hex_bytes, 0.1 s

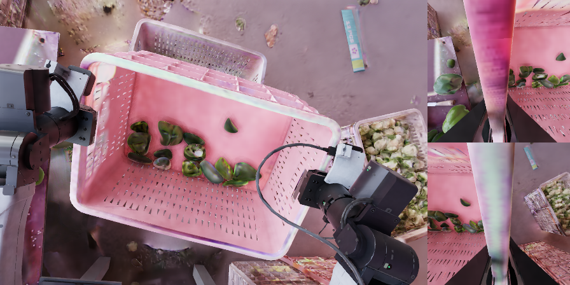R 333 523 34, 19 86 48, 97 -9 -24, 16. L -150 571 160, 22 86 47, 96 -10 -25, 16. Camera 850, 20 96 18, 98 -20 0

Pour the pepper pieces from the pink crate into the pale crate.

86280F7C77F288D80EFFF8798097D47FD89780AFFF
